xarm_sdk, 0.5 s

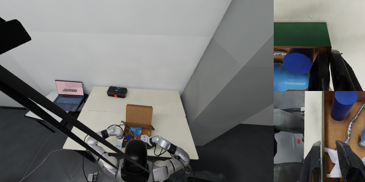R 199 -37 116, 2 71 -70, 100 -4 -1, 21. L 221 128 92, 0 -1 -100, 6 100 -1, 5. Camera -79 -15 1034, 69 4 -72, 5 -100 0
right.set_servo_cartesian([199.3, -37.4, 115.9, -179.1, -45.4, 86.9])
right.set_gripper_position(218)
left.set_servo_cartesian([221.0, 127.8, 92.5, -179.6, 0.2, 176.6])
left.set_gripper_position(51)

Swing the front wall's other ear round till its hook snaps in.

right.set_servo_cartesian([211.4, -77.7, 138.2, -182.8, -39.5, 97.9])
right.set_gripper_position(561)
left.set_gripper_position(0)
